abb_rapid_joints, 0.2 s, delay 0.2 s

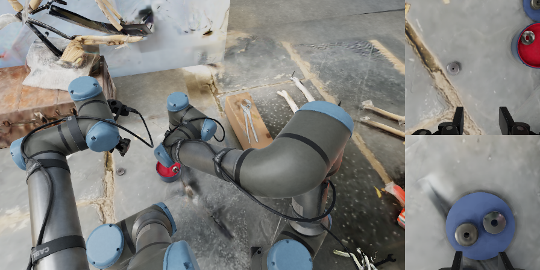R joints -36 -110 -107 -53 91 70, 436 108 76, 1 0 -100, -28 -96 0, 42. L joints -57 -60 -125 -86 92 45, 302 312 247, 0 0 -100, -21 -98 0, 42. Camera -101 -17 987, 56 3 -83, 8 -100 1
T_ROB_R: MoveAbsJ [-36.0,-110.2,-106.6,-52.8,91.1,70.0], vmax, fine, tool0;
T_ROB_R: g_MoveTo 41.9;
T_ROB_L: MoveAbsJ [-57.2,-59.8,-124.6,-85.9,91.6,44.6], vmax, fine, tool0;
T_ROB_L: g_MoveTo 41.8;

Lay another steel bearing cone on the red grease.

T_ROB_R: MoveAbsJ [-40.1,-111.6,-107.7,-49.8,91.6,88.9], vmax, fine, tool0;
T_ROB_R: g_MoveTo 41.6;
T_ROB_L: g_MoveTo 40.7;
